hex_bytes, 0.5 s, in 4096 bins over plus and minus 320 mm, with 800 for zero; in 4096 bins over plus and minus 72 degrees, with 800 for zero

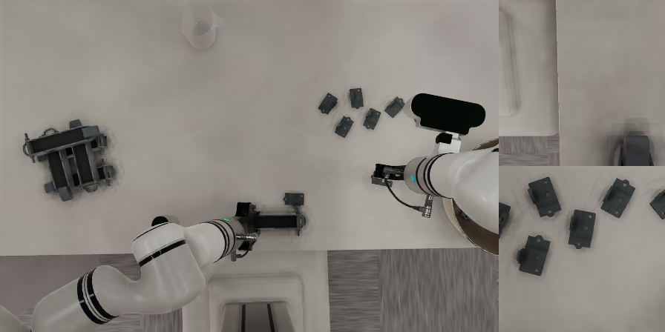R 268 654 1, 4 100 0, 98 -4 -20, 14. L 11 697 -93, 32 95 1, -2 0 100, 30. Camera 720, 0 100 3, 100 0 0

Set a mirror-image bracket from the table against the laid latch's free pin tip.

5485CC7FB7F98096EDFFF800800800800800800FFF
